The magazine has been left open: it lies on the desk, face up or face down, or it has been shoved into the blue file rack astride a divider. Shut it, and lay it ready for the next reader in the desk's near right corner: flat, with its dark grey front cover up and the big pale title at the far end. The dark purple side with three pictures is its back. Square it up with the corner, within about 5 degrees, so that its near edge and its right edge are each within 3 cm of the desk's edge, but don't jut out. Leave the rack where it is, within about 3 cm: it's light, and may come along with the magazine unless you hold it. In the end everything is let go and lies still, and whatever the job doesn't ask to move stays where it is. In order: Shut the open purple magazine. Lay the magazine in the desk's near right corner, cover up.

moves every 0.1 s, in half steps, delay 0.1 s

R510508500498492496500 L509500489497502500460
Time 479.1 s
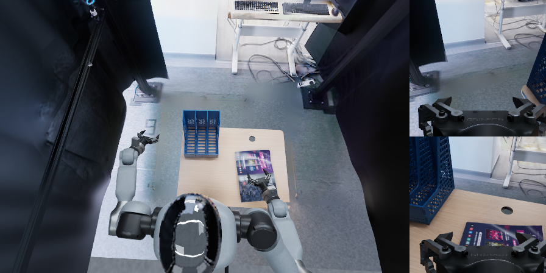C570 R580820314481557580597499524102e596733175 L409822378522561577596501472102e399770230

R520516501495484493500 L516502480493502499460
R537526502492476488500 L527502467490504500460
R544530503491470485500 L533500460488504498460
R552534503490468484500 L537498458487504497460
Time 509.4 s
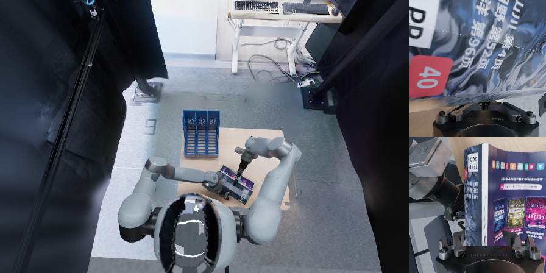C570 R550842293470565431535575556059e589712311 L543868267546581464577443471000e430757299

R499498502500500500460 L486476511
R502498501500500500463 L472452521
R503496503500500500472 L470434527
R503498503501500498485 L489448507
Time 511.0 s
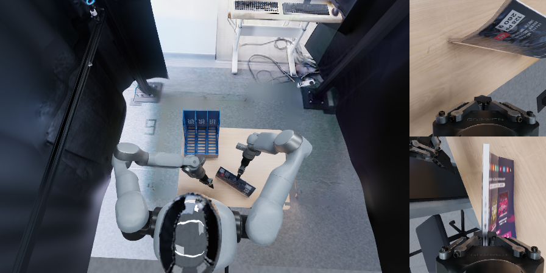C570 R552828297473573438539567563008e592693312 L513838285546582465578444472000e400731308

R507464501504500498493 L451458509
R504474501e490462502 L469470506
R504482501501502498493e481468508 L476474504e487456510
R506484499 L476474501e490450512
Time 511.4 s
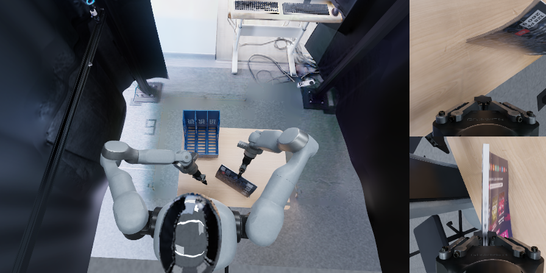C570 R553822299474576440540565565008e593685311 L503831289546581464578444472000e391722308

R503484500501500498493 L472478508
R500488500 L480480502
R501488498e484482507 L486482499
R503490497e480480509 L488484498e504462514
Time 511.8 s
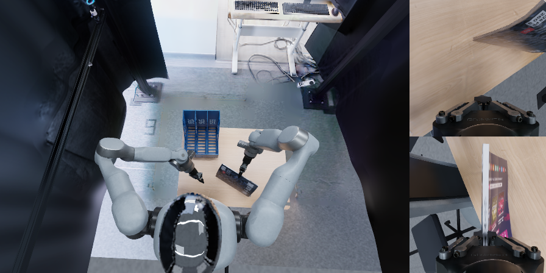C570 R553820299475577441541564565008e592681311 L498828291546581465578444472000e389715309

R504492498501498498493 L491486498e510458519
R503494500 L493488499
R500492500 L494488495
R501492498 L491488495
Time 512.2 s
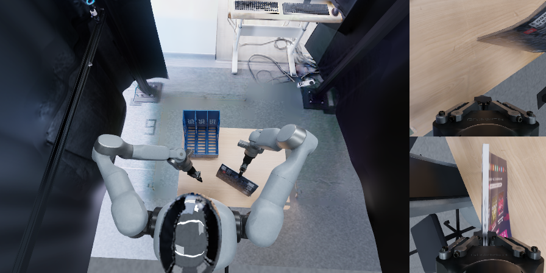C570 R554819299475577442541563566008e589679312 L496826292546581465578444472000e389709311

R500492497e482488506 L495490496e511468514
R501494496e484490507 L501494493e516472518
R503496497 L502496491
R503498497 L503496490
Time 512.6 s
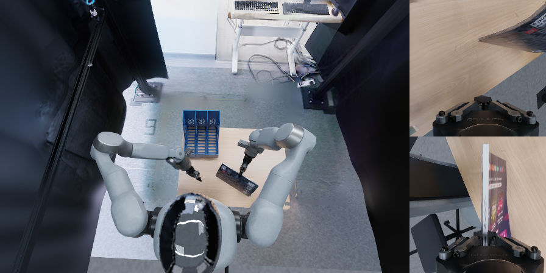C570 R554819300476577442541563566008e587678313 L494826293546581465578444472000e390706312

R500498497 L505494491
R500498497 L505494491
L504496495
L503498497
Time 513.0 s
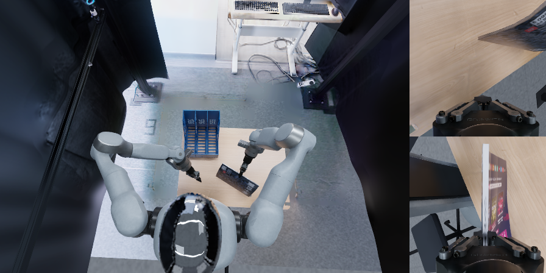C570 R554818299475577441541563566008e587678313 L495825292546581464577443472000e390706312

hold
hold
hold
R513498500501490498493
R526498500501480498493
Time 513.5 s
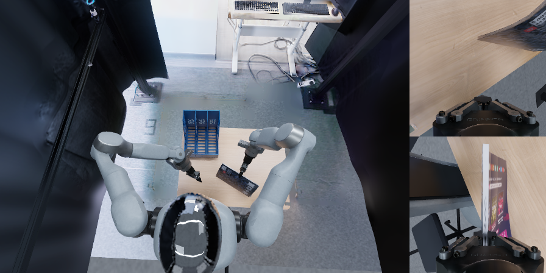C570 R554818299476577441540563567008e587677313 L495825292546581464577443471000e390706312

R538498500503470497493
R548498501503464497493
R551496501503462497493
R550498502503462497493
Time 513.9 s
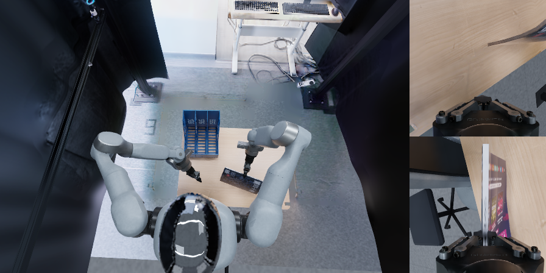C570 R563818299491578438525562575008e582676315 L495825292546581464577443471000e390706312

R550498499501462498493e494494501
R551496498501462498493e501494498
R545496498503464500493
R544496500503462500493
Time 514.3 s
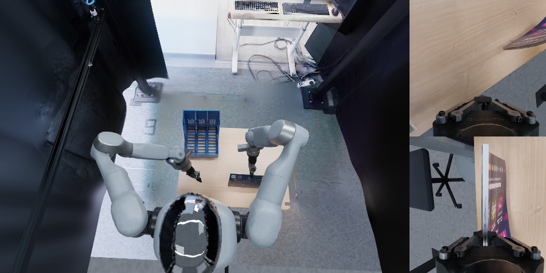C570 R574818299510579440503560580008e579674316 L495825292546581464577443471000e390706312

R548498498503462497493
R549498496503462497493e505494497
R551498495501462498493e516494493
R545498495500464500493
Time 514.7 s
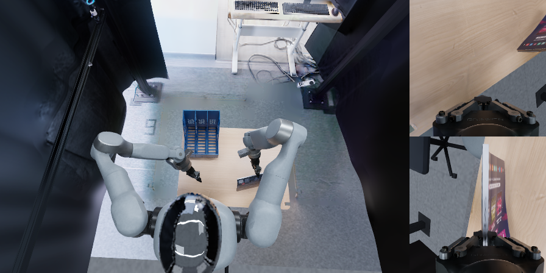C570 R585817299528580447481559579008e577672316 L495825292546581464577443471000e390706312

R548500495501462498493
R553500495503462497493e507492495
R553500489501462498493e518496491
R550504489501464498493
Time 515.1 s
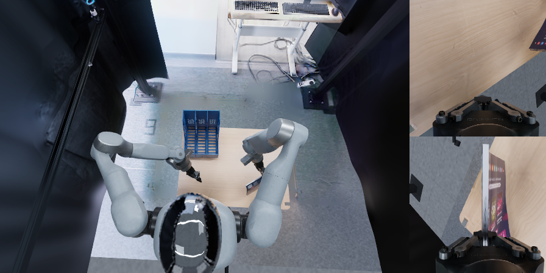C570 R596817299543580458461558571008e577670315 L495825292546581464577443471000e390706312

R553504486501462498493
R558504486501462498493e515500494
R559506481500464497493e526506490
R558510480501466498493
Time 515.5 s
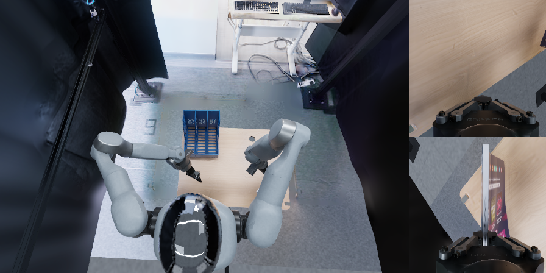C570 R607818299554580474443558558008e579670315 L495825292546581464577443471000e390706312

R558512480501462498493
R560508477500462497493
R561508475500462497493e533520491
R563510477500464497493e548524485
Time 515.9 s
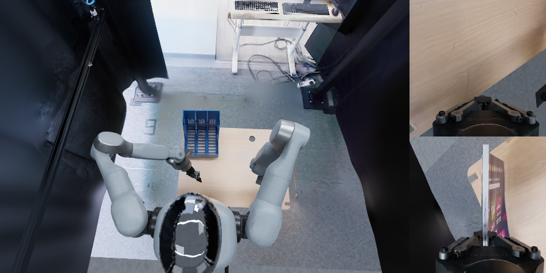C570 R619821297560579492429558540008e580672315 L495825292546581464577443471000e390706312

R562512471500468497493
R560512477500464497493
R559512476500462497493e530538491
R556516476500462497493e543544486
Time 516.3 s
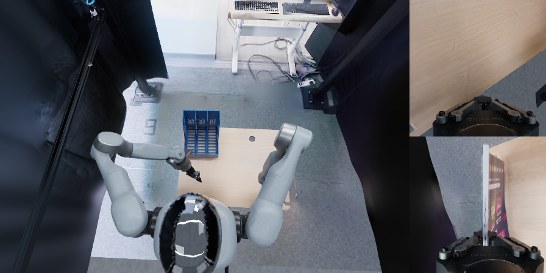C570 R631823295561578511421559520008e585678314 L495825292546581464577443471000e390706312

R513530475495482496493
R470542483490498497493
R448544507494498501493e514534496
R448542509496498499493e524538489
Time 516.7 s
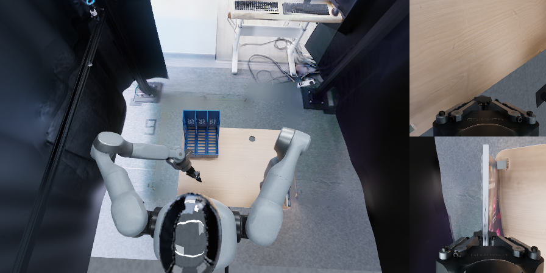C570 R632829292562577515421561507008e588688314 L495825292546581464577443471000e390706312

R447548498
R437556498494502501493
R461536494e511536493
R464538499496500502493e517540488
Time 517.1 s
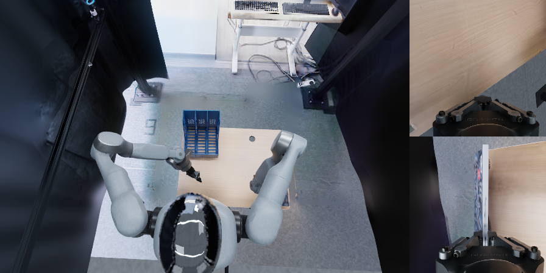C570 R622837292563577512423563506008e588697314 L495825292546581464577443471000e390706312

R462550500497502500493
R449562499
R463544498497498500493
R473546498496500499493
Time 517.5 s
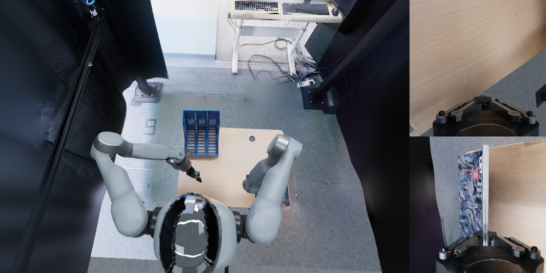C570 R615846293563577511423563505008e587706313 L495825292546581464577443471000e390706312

R474554500e491556492
R472556500498500499493e492558488
R482540500
R489534501498500499493
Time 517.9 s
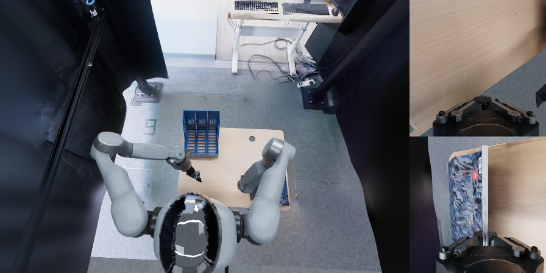C570 R610855292565576509424565503008e584716312 L495825292546581464577443471000e390706312

R493530502
R493528502500500497493
R496522502
R496520502e505520491
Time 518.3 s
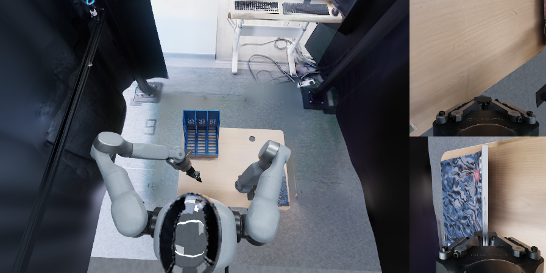C570 R609860292566575508425566503008e582721312 L495825292546581464577443471000e390706312

R497518500e509518489
R497518500
R498518499
R498514499500500500493
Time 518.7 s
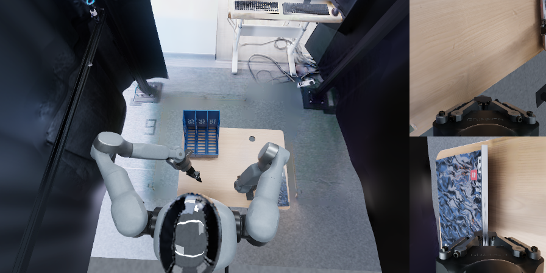C570 R608863293566574509425566503007e582725310 L495825292546581464577443471000e390706312

R498510499
R498506499
hold
hold
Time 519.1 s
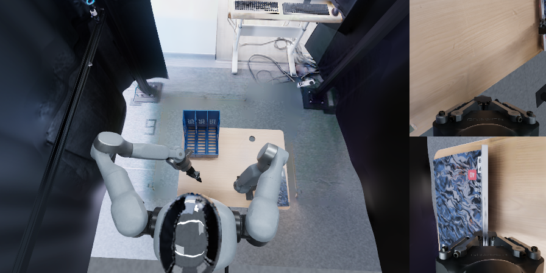C570 R608864293567574509425567502007e582726310 L495825292546581464577443471000e390706312

hold
R496502499500500500515
R493502499500500500515
R484500500500500500512
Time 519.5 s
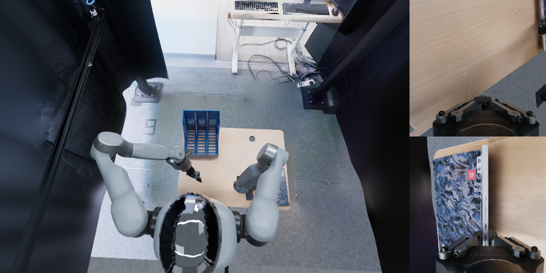C570 R608865292566574509425567502013e581726310 L495825292546581464577443471000e390706312

R477496502
R465492502
R458490501
R450458501500490500500e498480509
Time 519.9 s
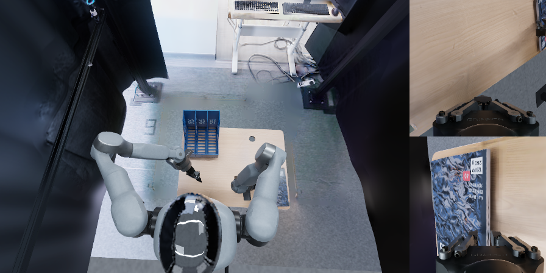C570 R603864292567574508426567502021e579726311 L495825292546581464577443471000e390706312

R446428503500480500500e499462517
R442416492500478503500
R442414492500476503500
R465448492497486500500
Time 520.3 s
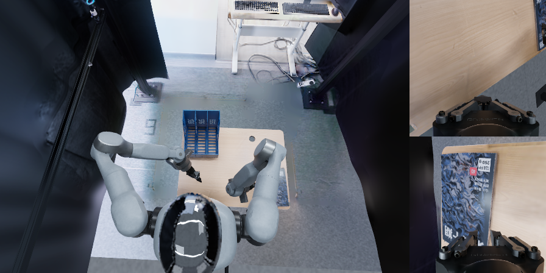C570 R593850293565573518426567494021e577721314 L495825292546581464577443471000e390706312

R488482495
hold
hold
hold
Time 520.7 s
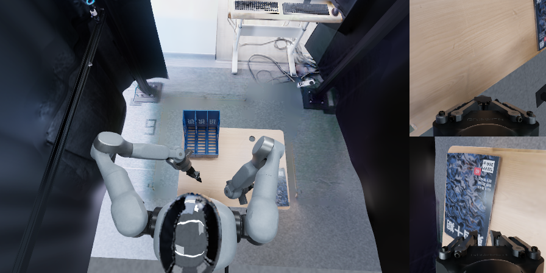C570 R590846292565574519427567490021e575718316 L495825292546581464577443471000e390706312

hold
hold
hold
hold
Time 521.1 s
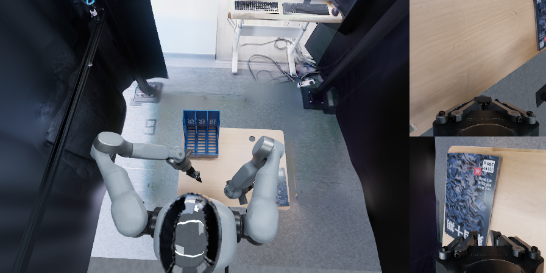C570 R590846292565574519427567490021e575717316 L495825292546581464577443471000e390706312

hold
hold
hold
hold
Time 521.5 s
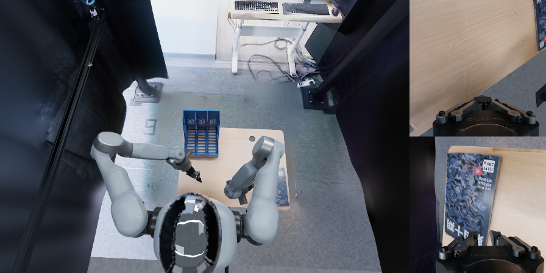C570 R590846292565574519427567490021e575717316 L495825292546581464577443471000e390706312

hold
hold
hold
hold
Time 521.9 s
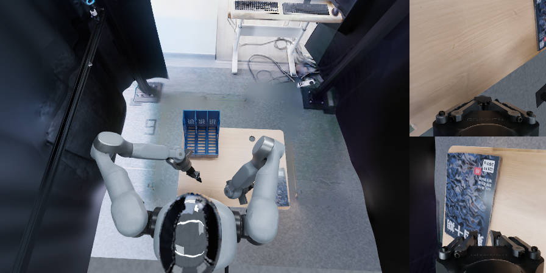C570 R590846292565574519427567490021e575717316 L495825292546581464577443471000e390706312

done
